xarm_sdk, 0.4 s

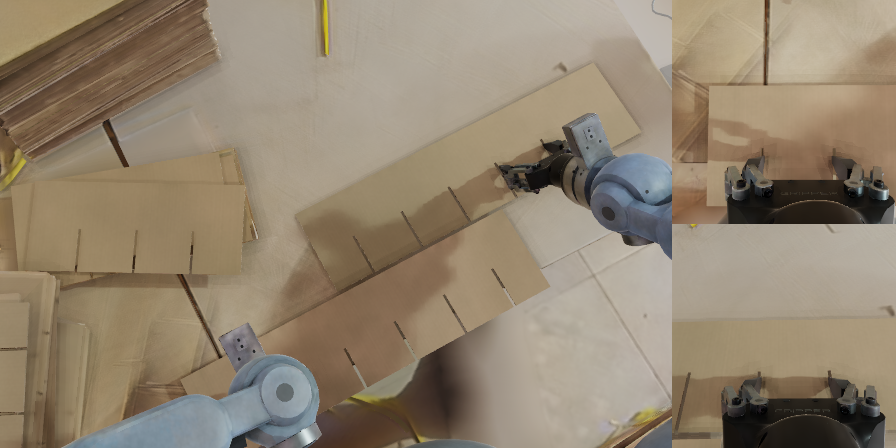R 450 -441 13, 55 -1 -83, 0 -100 1, 74. L 307 50 20, 15 0 -99, 1 -100 0, 74. Camera 122 49 1292, 27 -14 -95, -47 -88 0
right.set_servo_cartesian([450.0, -441.4, 12.7, 179.5, -33.5, 0.1])
right.set_gripper_position(607)
left.set_servo_cartesian([307.2, 50.5, 20.4, 179.8, -8.7, 0.7])
left.set_gripper_position(607)

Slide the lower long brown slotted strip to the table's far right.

right.set_servo_cartesian([519.1, -452.1, 18.4, 179.7, -34.4, 0.0])
right.set_gripper_position(519)
left.set_servo_cartesian([305.4, 50.7, 11.7, 179.8, -8.2, 1.2])
left.set_gripper_position(518)
